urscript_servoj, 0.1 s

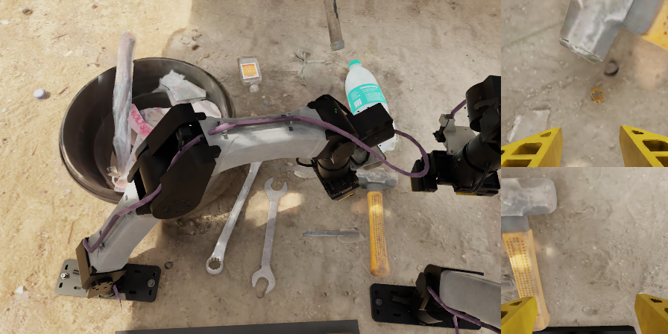R joints -3 70 57 -73 -1 -4, 197 -320 131, 7 1 -100, 0 -100 -1, 68. L joints -63 130 110 -55 -1 -1, 232 -137 62, 13 -23 -96, -88 -47 -1, 39. Camera -113 12 734, 48 4 -88, 8 -100 -1
servoj([-0.0602, 1.2227, 0.9933, -1.2759, -0.0103, -0.0620]) # right
rq_move(71) # right
servoj([-1.0993, 2.2665, 1.9205, -0.9557, -0.0141, -0.0091]) # left
rq_move(149) # left

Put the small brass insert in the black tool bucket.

servoj([-1.0982, 2.2728, 1.9305, -0.9425, -0.0076, -0.0056]) # left
